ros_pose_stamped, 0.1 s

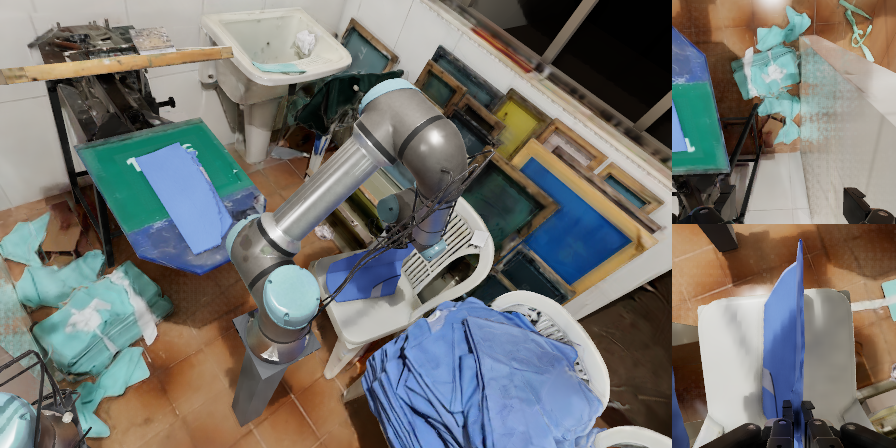R 140 -793 -110, 0 0 -100, 97 -25 0, 9. L 377 180 422, 46 3 -89, -3 100 2, 87. Camera -252 43 937, 40 -51 -76, -53 -80 26
right_pose: {position: {x: 0.1396, y: -0.7930, z: -0.1101}, orientation: {x: 0.792, y: 0.611, z: 0.000, w: 0.003}}
right_gripper: {position: 0.0093}
left_pose: {position: {x: 0.3768, y: 0.1796, z: 0.4222}, orientation: {x: -0.011, y: 0.972, z: 0.011, w: 0.236}}
left_gripper: {position: 0.0872}

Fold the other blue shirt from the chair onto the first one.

right_pose: {position: {x: 0.0867, y: -0.7785, z: -0.0791}, orientation: {x: 0.792, y: 0.611, z: 0.000, w: 0.003}}
right_gripper: {position: 0.0000}
